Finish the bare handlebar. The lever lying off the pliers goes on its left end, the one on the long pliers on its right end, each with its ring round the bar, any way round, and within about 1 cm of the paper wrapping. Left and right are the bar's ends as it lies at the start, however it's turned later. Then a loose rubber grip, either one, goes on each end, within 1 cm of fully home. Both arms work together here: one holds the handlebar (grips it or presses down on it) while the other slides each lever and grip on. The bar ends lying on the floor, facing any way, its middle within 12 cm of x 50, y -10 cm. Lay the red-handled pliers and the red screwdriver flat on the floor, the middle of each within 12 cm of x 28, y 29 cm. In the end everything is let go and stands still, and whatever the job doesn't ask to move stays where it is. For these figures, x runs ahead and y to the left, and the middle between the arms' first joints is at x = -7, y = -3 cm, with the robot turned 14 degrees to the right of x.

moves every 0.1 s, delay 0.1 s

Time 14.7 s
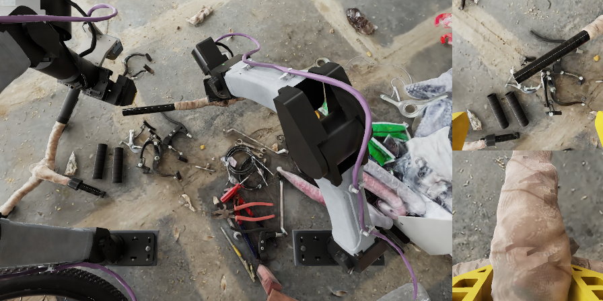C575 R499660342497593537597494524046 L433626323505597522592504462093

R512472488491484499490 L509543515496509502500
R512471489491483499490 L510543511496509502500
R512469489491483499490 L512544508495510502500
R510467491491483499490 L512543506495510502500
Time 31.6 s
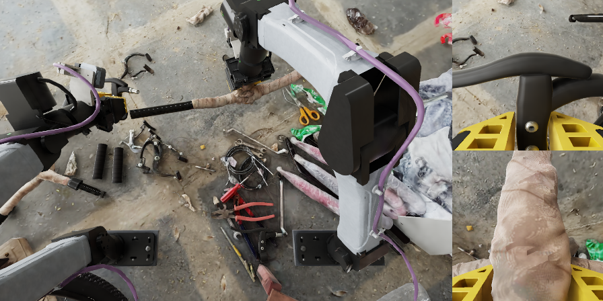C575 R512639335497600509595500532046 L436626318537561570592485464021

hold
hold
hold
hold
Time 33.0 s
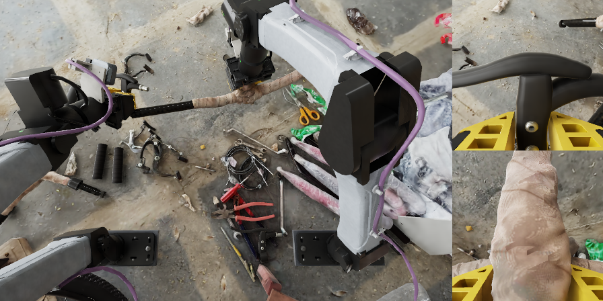C575 R513639335497600509595500532046 L441625320538560571591488461021

L502497487498496499490
L503496485498496498490
L504498486497497498490
L504500488497497497490
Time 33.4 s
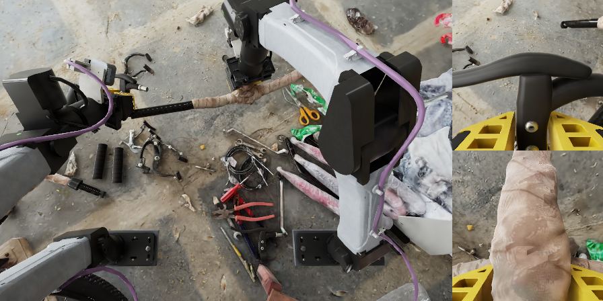C575 R512639335496600509594501533046 L441623319536560572592489462021

L504501490497498497490
L504501490497498497490
L504501490497498497490
L504501490497498497490
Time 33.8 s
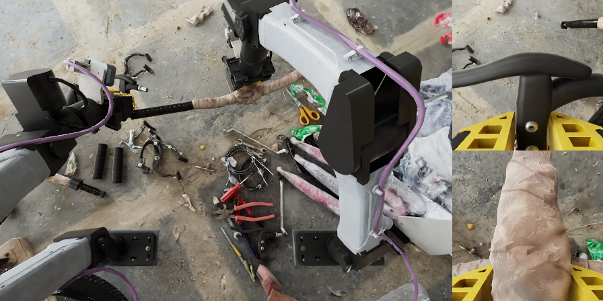C575 R512639335496600508594501533046 L441623318536560571592489463021

L504501492498498497490
R501500502 L504501494498499497490
R500500503 L503501497
R500500504 L503500498
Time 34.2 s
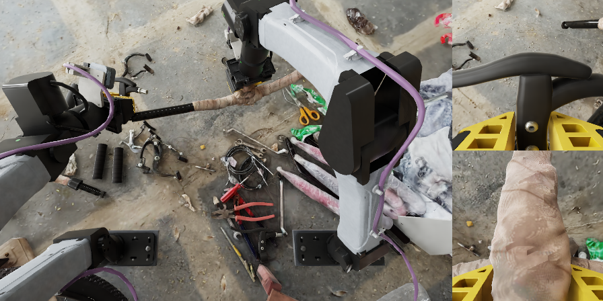C575 R513639334496600507594501535046 L441623316535561572593487466021

R501499504 L503501499499498502490
R501499504 L502502500499495506490
R500499504 L501502500498491511490
R500500503 L500501500498488513490
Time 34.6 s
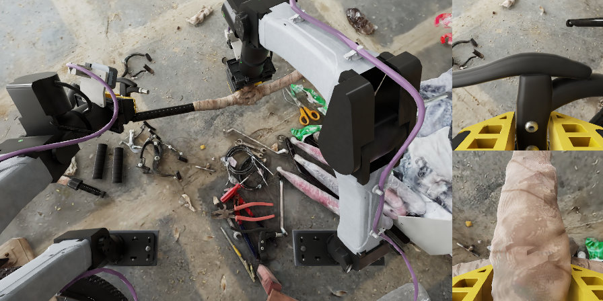C575 R513639334497600508594500534046 L442624316528563572595493470021

R499500503 L499500500498485515490
R497500503 L496498501499483516490
R496499503501502502490 L494497502499482517490
R494499503501502503490 L492494504500481517490
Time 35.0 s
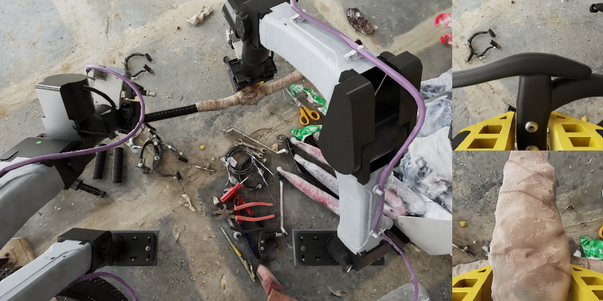C575 R515640335501600509594496534046 L444626314507570571598509482021

R492499502501501504490 L490491507501480518490
R491499501500500505490 L485490509501478520490
R492499501500500504490 L484491510501477522490
R493499501500500504490 L485493509501477522490
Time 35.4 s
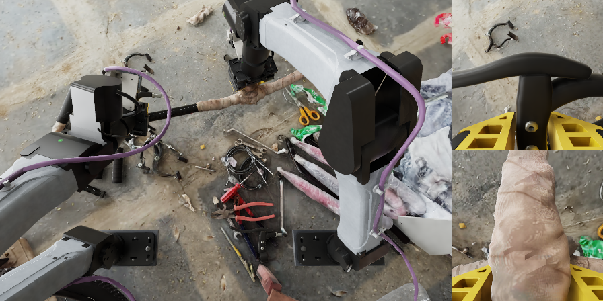C575 R514640335500600509594497533045 L445625314489570570597522494021

R494499500500500503490 L485494509501482518490
R495499500 L485495508502487513490
R496499500 L485497507501490510490
R497499499 L487500507500492509490
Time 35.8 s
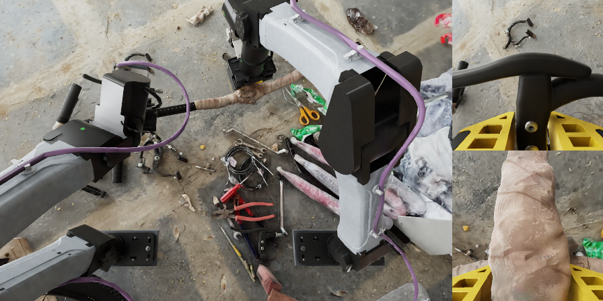C575 R513640336498600510595499532045 L445624315477568570596529504021

L490501508500495508490
L492502508500497507490
L494503508500498505490
L496504509500499504490
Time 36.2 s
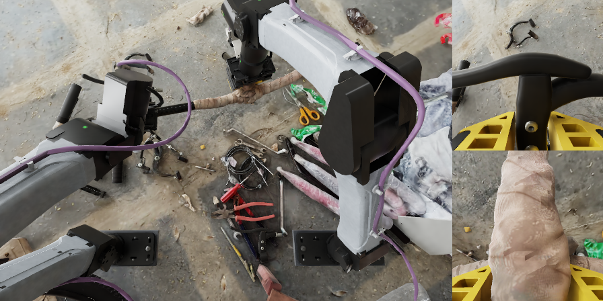C575 R513640336498599510595499531045 L446624316476568570596529505021

L496504509500499504490
L495504509500498505490
L494503509500498505490
L494503509500498505490
L494503508500498505490
L494503508500498505490
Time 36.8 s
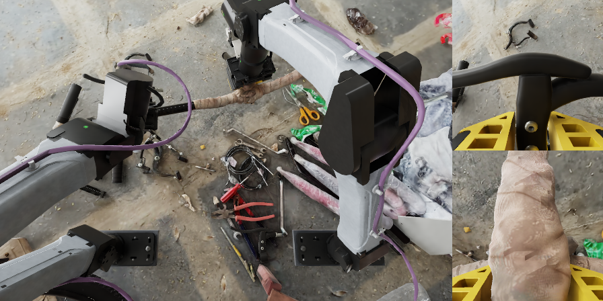C575 R513639336499599510595498531045 L446625316476568570596529504021

L494502507500498505490
R498500498498498502490 L494499506500499504490
R497500497498498502490 L494497504501499504490
R496500497498497502490 L495497502501499504490
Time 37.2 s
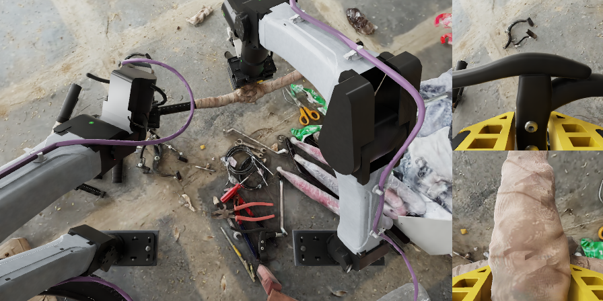C575 R514639336500599511595497530045 L446626317476568569595530504021

R496500497498497502490 L495497502501499503490
R497500497498497502490 L495498501501499503490
R497500497498497502490 L496499501
R498500497499497501490 L497500500
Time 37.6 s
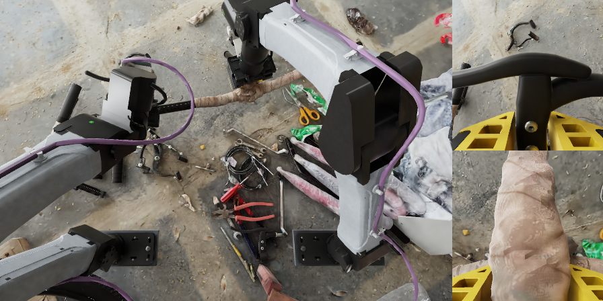C575 R513639337498599511595498530045 L446625318474567570595532504021

R498500497499497501490 L498501499
R499500497 L499501499
R499500498 L499502499
R500500498 L500502499
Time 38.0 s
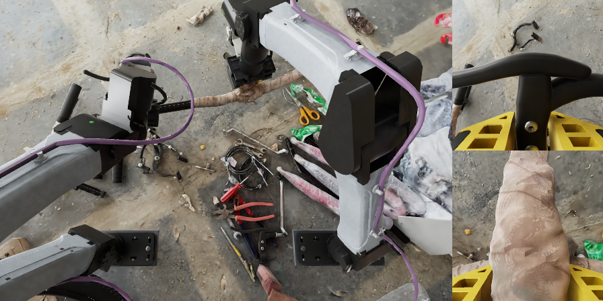C575 R513639336497599511595499531045 L445625318473566570594533505021

hold
hold
L505501500500501496490
L511501500501502493490
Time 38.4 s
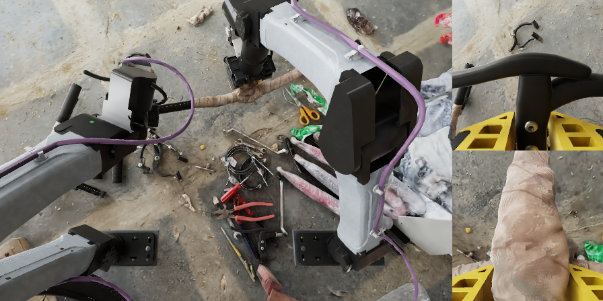C575 R513639336496599510594500533045 L445625318473566570594533505021

L519503502501502493490
L526504504501502493490
L534505507501501494490
L540504510501501494490
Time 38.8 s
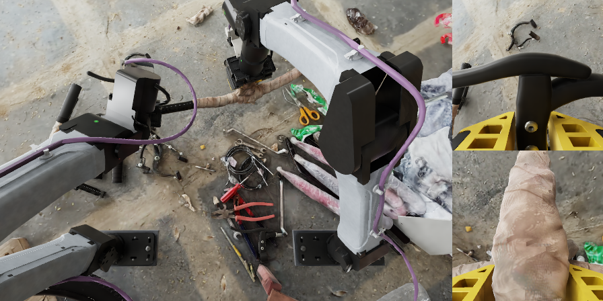C575 R513639336496599510594500534045 L449627318474567569595533503021

R501500499500503499490 L541502511502500494490
R501500499500503499490 L541500511502499494490
L544499511503500493490
L547498511503500493490
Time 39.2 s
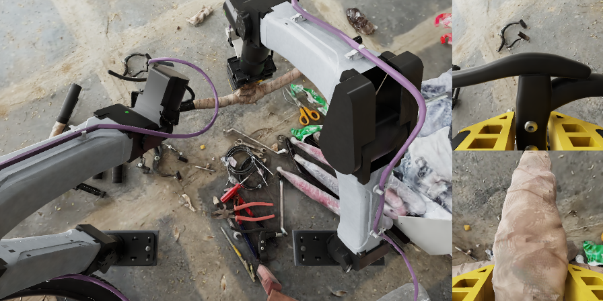C575 R515639337498600510594499533045 L457630322470567568593535506021

R495500499 L550497511503502492490
R488500496 L550497509503503492490
R482500493 L550496507503505491490
R477500491500501503490 L546495505503506491490
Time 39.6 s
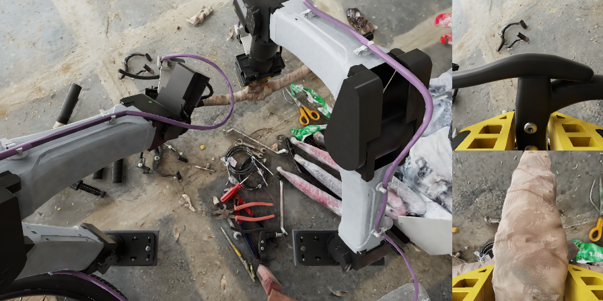C575 R520639339501599511594496532045 L461632324466567566593536510021

R475500490499501504490 L548494506503508490490
R473500489499500505490 L550493506503509490490
R473500489499500505490 L552493507503509490490
R471500489499500506490 L553493507503510490490
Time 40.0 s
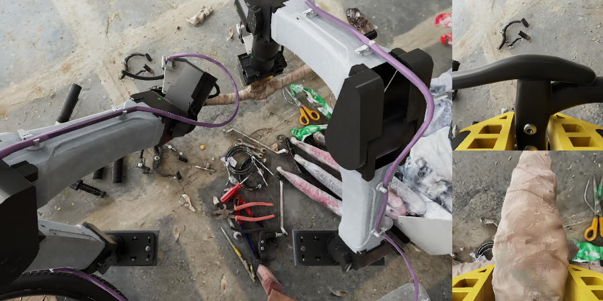C575 R521639339503599511595494532045 L463633325464566565592538513021

R470500488498500506490 L554493507503510489490
R468500487498499506490 L555493507503511489490
R467500486498499506490 L557493506503511488490
R465500486498499507490 L555493506504512488490
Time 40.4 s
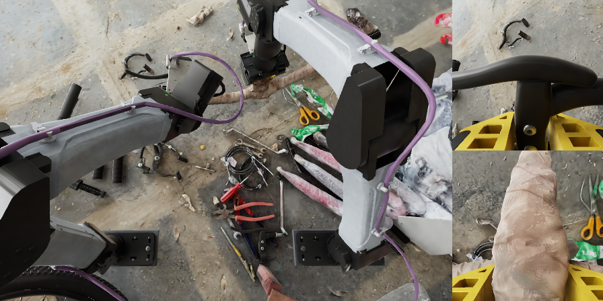C575 R523639340504599512595493531045 L464633325462566565591539514021

R464500486498499507490 L554492505504512488490
R463500486498499508490 L552491505504512488490
R462500486498498508490 L552491505504512488490
R462500486498498508490 L552492505504512488490
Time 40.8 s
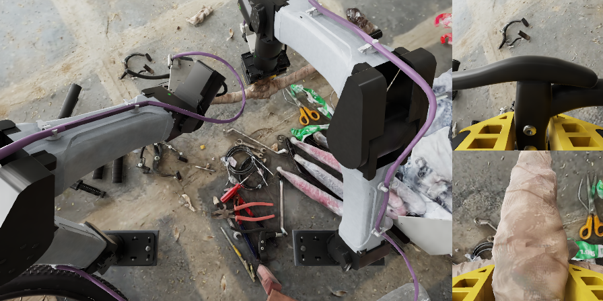C575 R523639340504599512595492531045 L464633325462566565591539514021

R462501486498499508490 L552492505504512488490
R462500486498499508490 L552492505504512488490
R462500485498498508490 L552492505504512488490
R463501485498498508490 L545490503503513488490
R463500485498498508490 L537489501503513487490
R463501485498498507490 L530488499503513487490
R463501484497498507490 L523487497503514487490
R464501485497499507490 L516485496503514488490
R467500487498499507490 L513484497503513488490
